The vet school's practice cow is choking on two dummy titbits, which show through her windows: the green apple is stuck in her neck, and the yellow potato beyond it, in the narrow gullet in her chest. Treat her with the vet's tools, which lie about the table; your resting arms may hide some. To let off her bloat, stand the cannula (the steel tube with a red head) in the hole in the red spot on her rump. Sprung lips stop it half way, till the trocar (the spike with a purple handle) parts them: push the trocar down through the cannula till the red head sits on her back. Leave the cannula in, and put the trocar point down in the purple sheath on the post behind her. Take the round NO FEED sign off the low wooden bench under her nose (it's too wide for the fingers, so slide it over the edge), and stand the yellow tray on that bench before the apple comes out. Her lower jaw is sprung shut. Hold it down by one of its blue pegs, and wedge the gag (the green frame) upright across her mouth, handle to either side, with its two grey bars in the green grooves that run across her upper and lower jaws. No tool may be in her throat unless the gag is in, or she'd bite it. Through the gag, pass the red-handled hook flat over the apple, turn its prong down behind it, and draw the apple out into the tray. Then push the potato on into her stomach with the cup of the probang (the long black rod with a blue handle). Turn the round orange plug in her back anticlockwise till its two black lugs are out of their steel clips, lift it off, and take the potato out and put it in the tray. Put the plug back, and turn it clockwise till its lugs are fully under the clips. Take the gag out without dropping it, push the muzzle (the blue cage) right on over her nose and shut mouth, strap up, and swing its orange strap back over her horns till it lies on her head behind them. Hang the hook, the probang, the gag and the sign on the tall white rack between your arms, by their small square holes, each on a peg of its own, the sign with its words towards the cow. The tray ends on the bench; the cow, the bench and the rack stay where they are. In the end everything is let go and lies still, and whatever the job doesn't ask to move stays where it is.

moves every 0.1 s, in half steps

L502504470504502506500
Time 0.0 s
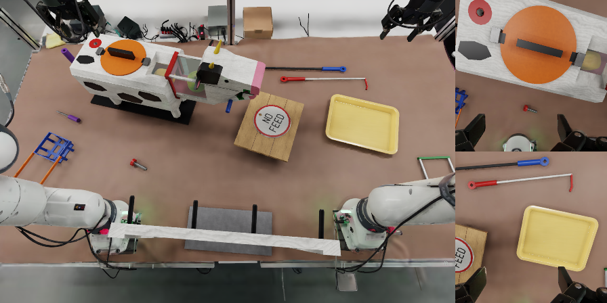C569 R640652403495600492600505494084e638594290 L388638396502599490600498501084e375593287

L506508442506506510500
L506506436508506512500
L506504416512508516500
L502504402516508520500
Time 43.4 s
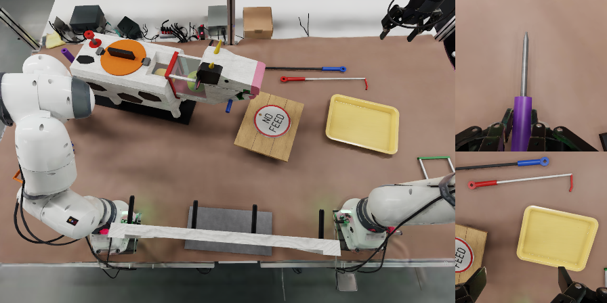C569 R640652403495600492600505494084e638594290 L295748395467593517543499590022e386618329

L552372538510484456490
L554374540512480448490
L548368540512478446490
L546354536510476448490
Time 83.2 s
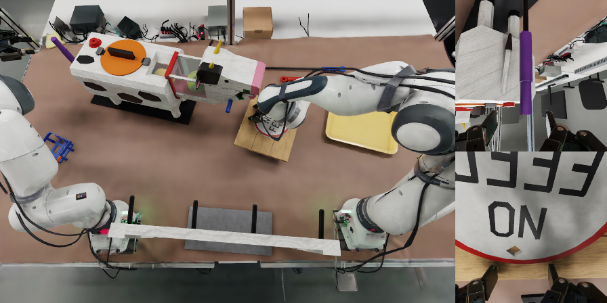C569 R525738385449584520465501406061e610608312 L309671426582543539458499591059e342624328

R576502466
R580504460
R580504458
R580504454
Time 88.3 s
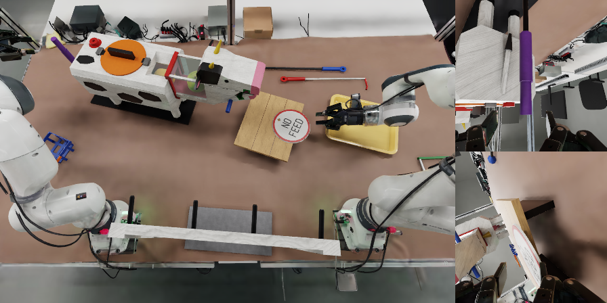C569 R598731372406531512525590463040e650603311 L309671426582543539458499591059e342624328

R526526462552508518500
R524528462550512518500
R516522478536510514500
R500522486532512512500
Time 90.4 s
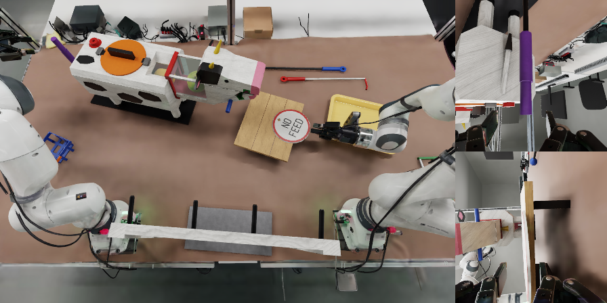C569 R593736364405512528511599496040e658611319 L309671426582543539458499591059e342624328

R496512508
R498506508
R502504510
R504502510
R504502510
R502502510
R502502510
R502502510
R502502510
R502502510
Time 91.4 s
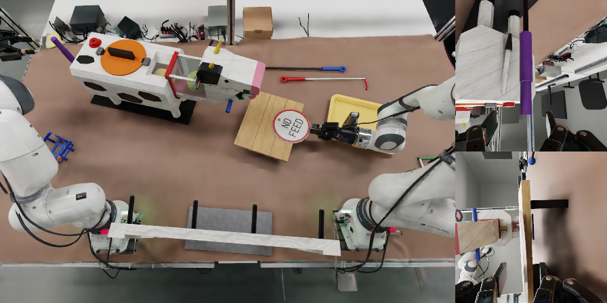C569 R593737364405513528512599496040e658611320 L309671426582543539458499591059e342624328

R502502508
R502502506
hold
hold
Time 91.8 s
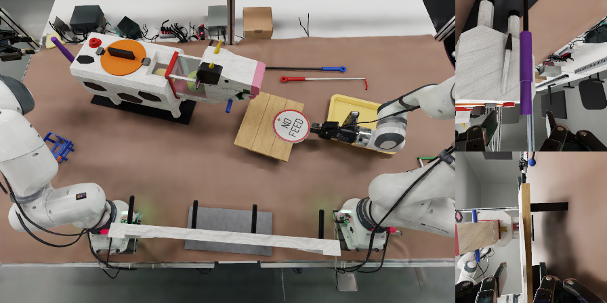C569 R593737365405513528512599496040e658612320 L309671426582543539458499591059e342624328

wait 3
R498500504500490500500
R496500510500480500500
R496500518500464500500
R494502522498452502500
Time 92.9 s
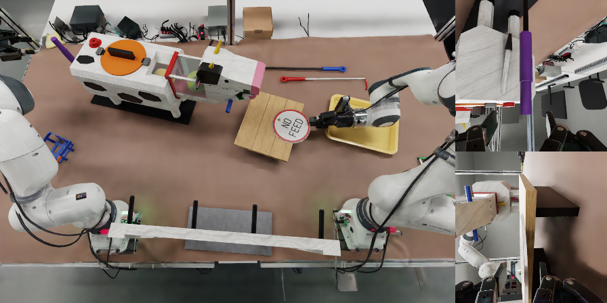C569 R591737372401513499513599502040e657617327 L309671426582543539458499591059e342624328

R504510520496446502500
R506510518496448502500
R502510506494460502500
R498510496494472500500
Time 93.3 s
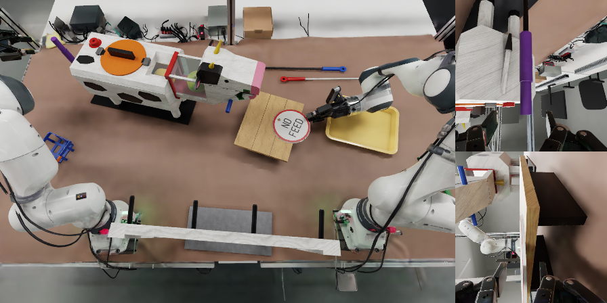C569 R588738377404512475511599505040e656625334 L309671426582543539458499591059e342624328

R496510486494480500500
R504504480496486498500
R506500478496488498500
R506498480496490498500
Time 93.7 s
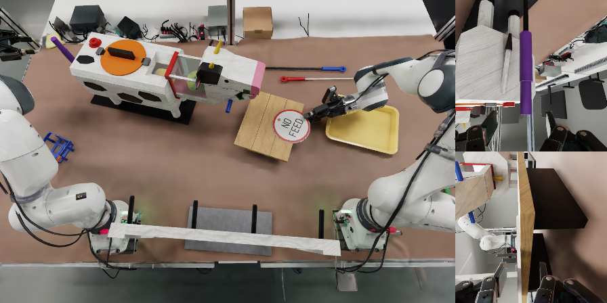C569 R586739377405512472511599505040e655628336 L309671426582543539458499591059e342624328

R502498478496490498500
R496500476496490498500
R496500476496490498500
R498500476496490498500
R500502476496490498500
R500502476496492498500
R500502476496492498500
R500502476496492498500
R500502476496492498500
R500502476496492498500
R500502476496492498500
R500502476496492498500
R502502476496492498500
R502502476496492498500
R502502476496492498500
R502502476496492498500
R502502476496492498500
R502502476496492498500
R502502476496492498500
R502502476496492498500
R502502476496492498500
R502502476496492498500
R502502476496492498500
R502502476496492498500
R502502476496492498500
R502502476496492498500
R502502478496492498500
R502502478496492498500
R502502478496492498500
R502502478496492498500
R502502478496492498500
R502502478496492498500
R502502478496492498500
R502502478496492498500
R502502478496492498500
R502504472494490496500
R504504466492488496500
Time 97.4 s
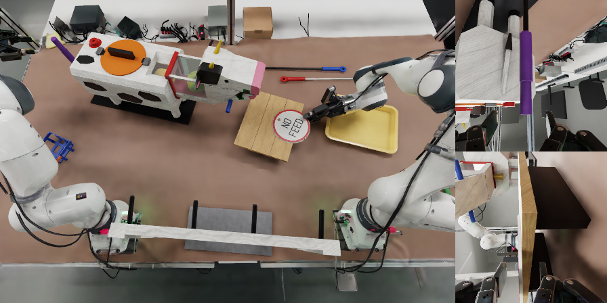C569 R585739377405512471511599505040e655628336 L309671426582543539458499591059e342624328

R504504460492486494500
R504504460490486496500
R502502464492488496500
R502502468492490496500
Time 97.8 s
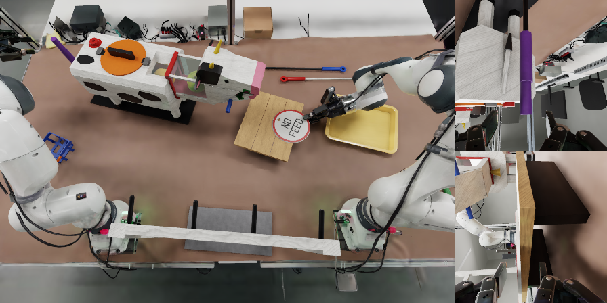C569 R585739375406512469512599505040e654628336 L309671426582543539458499591059e342624328

R502500468492492498500
R502500470492492498500
R502500470494492498500
R502500470494492498500
R502500470494492498500
R502500470494492498500
R502500470494492498500
R502500470494492498500
R502500470494492498500
R502500470494492498500
R502500470494492498500
R502500470494492498500
R502500470494492498500
R502500470494492498500
R502500470494492498460
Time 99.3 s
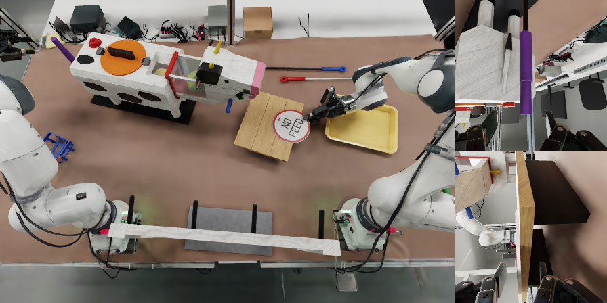C569 R585739375406513468512599505040e654628336 L309671426582543539458499591059e342624328

R502500470494492498460
R502500470494492498460
R502500470494492498474
R504506472494492496488
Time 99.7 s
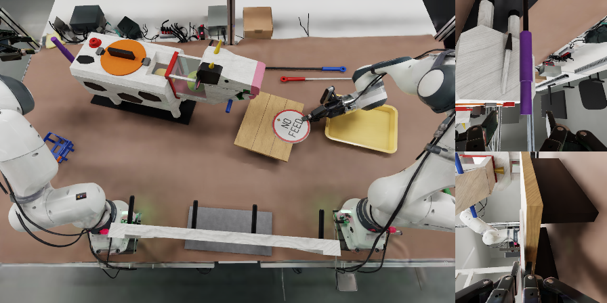C569 R584737375406510467509599504007e654628336 L309671426582543539458499591059e342624328

R508514476496494492493
R510514476496494492494
R510514476496494492494
R510514476496494492494
R510514476496494492494
R510514476496494492494
R510514476496494492494
R518494472496494492494
R526472468496494494494
R502450448492486500494
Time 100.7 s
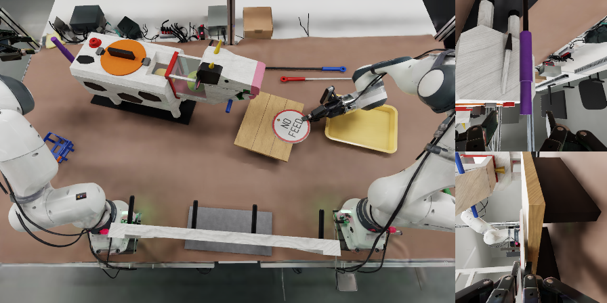C569 R584736374406509467509600503006e654627336 L309671426582543539458499591059e342624328

R478432430488480508494
R456432420488476510495
R440436418486474514495
R438442422488474514495
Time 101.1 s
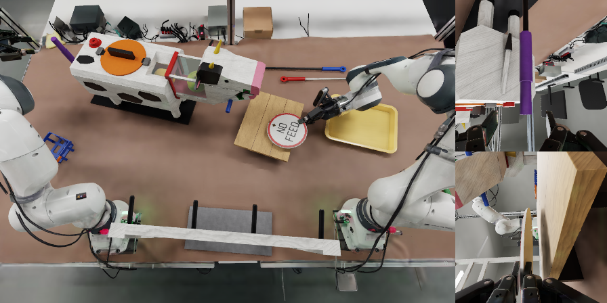C569 R576729366409500458501600498005e652626336 L309671426582543539458499591059e342624328

R458454438490480510495
R464456442490482510495
R464456442488482514495
R458450438484480516495
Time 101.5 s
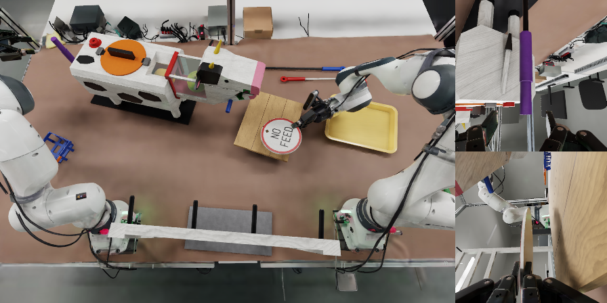C569 R568725359413494451496600495005e648626336 L309671426582543539458499591059e342624328

R464456446486482516495
R448454436486480518495
R500500500500500500495
R500500500
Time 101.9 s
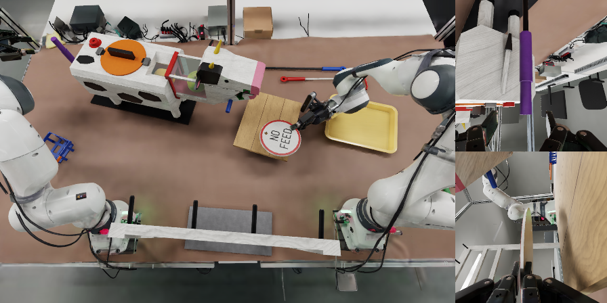C569 R566723356415490449493599492005e648627337 L309671426582543539458499591059e342624328

R508504508
R508498506
R510494504
R510494504
R510494504
R514466502
R520436500
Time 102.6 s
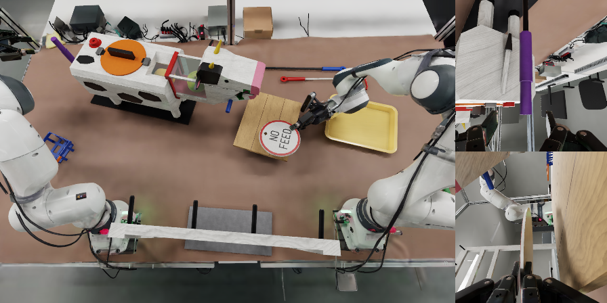C569 R566724356414491449495600492005e648627337 L309671426582543539458499591059e342624328

R524400494498498504495
R526368488498496506495
R514350476494488516495
R502348462490480524495
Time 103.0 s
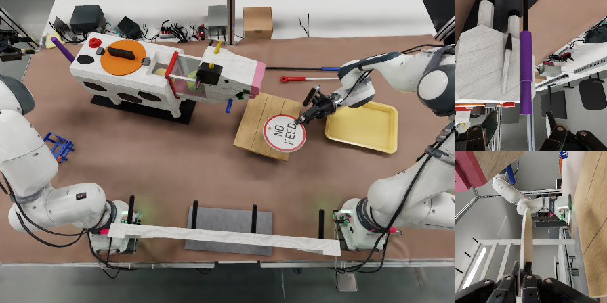C569 R568711356417487446489599492005e647621333 L309671426582543539458499591059e342624328

R490354452486474530495
R484366448482470534495
R484372446480470536495
R486374446480468536495
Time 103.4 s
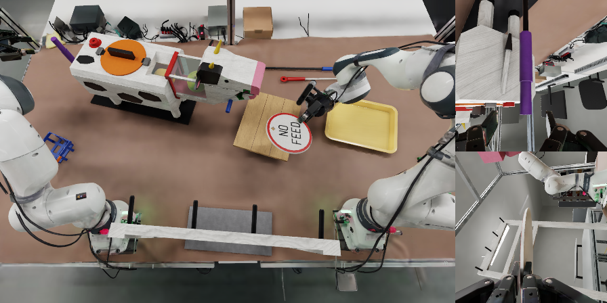C569 R564689346432468434473595482005e645618331 L309671426582543539458499591059e342624328

R486374440478468538495
R484376436478468538495
R482378428474470538495
R480382418472470538495
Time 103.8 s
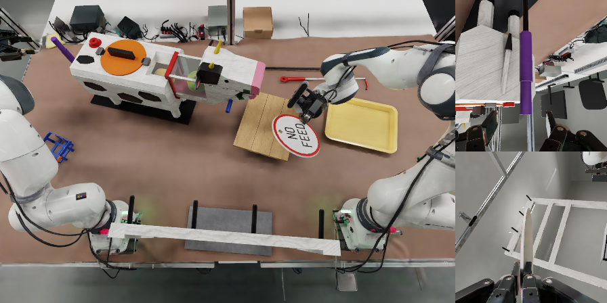C569 R561671335452450428459586468005e642618331 L309671426582543539458499591059e342624328

R478388408468472536495
R478392400466472536495
R478398394464476534495
R478402392462478534495
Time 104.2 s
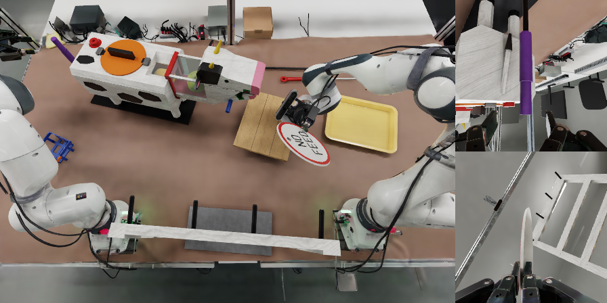C569 R557658322472435429453573451005e637617330 L309671426582543539458499591059e342624328

R478410392460480532495
R478416394458480532495
R476426406458482528495
R476434420458482526495
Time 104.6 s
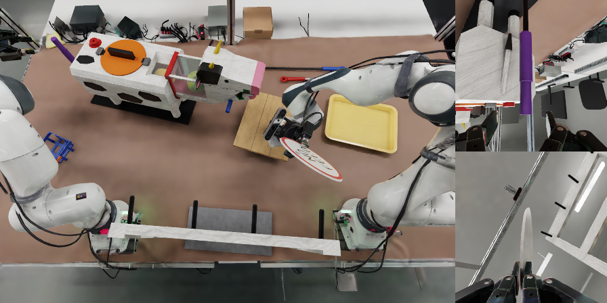C569 R552646305492421440449555434005e630617329 L309671426582543539458499591059e342624328

R482450446464486520495
R478450456462484522495
R470448460460482524495
R462442464462476530495
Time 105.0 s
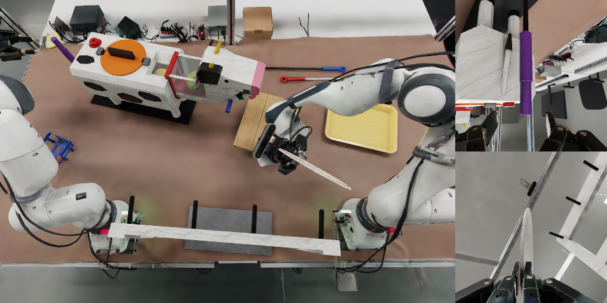C569 R547637292507411455452537420005e621621331 L309671426582543539458499591059e342624328

R454440466466472536495
R450440480476468542495
R448442494486468546495
R452444508498470548495
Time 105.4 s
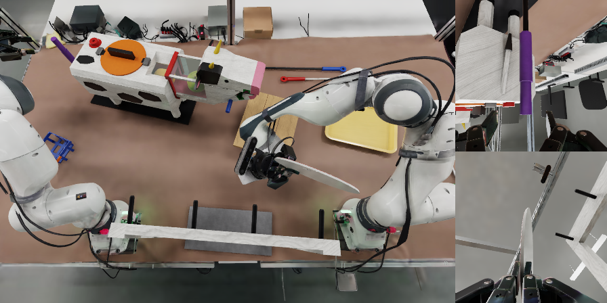C569 R541630285527410466459521411005e610628333 L309671426582543539458499591059e342624328

R458446516508470548495
R466452518518472546495
R474458514526474546495
R482470498528478542495
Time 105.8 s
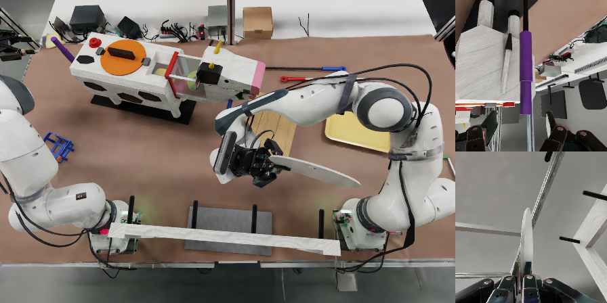C569 R533621284552421467468518407005e598634330 L309671426582543539458499591059e342624328

R488482488526482536495
R492494484522484528495
R498506486514488520495
R502512490508490512496
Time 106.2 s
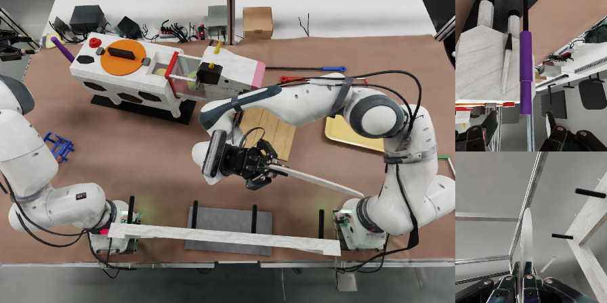C569 R531618281562431463470523407005e592635327 L309671426582543539458499591059e342624328

R504516494504494508495
R506516496504494504496
R506516494502496504496
R504514490504498504496
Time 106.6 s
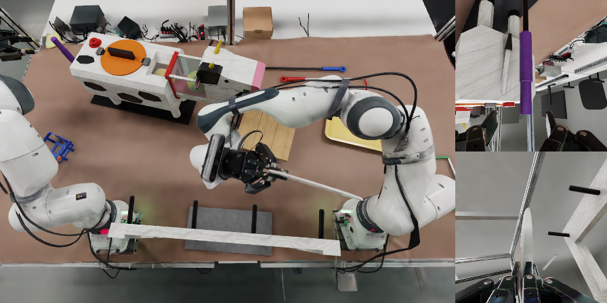C569 R531619279564432464472523407005e590636326 L309671426582543539458499591059e342624328

R504512490504498506496
R506510492504500506496
R504510496
R504508498
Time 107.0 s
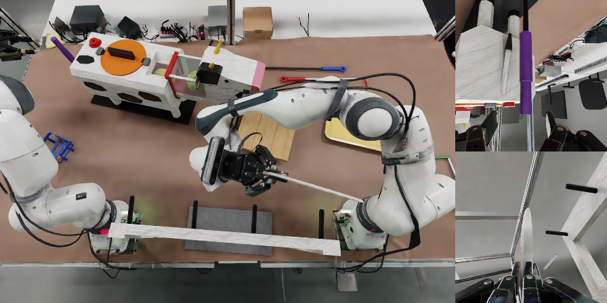C569 R531619278564432464473523407005e589636326 L309671426582543539458499591059e342624328

R504508500
R504508500
R504508500
R504508500
R504506500
R502504502
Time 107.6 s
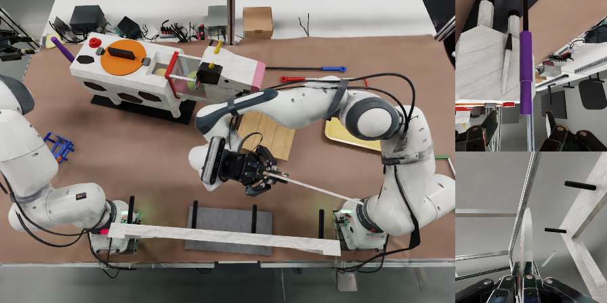C569 R531620277565434463472524407005e589636326 L309671426582543539458499591059e342624328

hold
hold
hold
hold
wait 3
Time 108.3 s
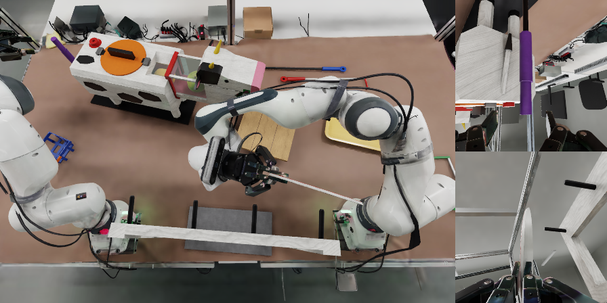C569 R531620277566434463472524407005e589637326 L309671426582543539458499591059e342624328

hold
R504498492
R504498484
R504498482
R504500478
R504502476
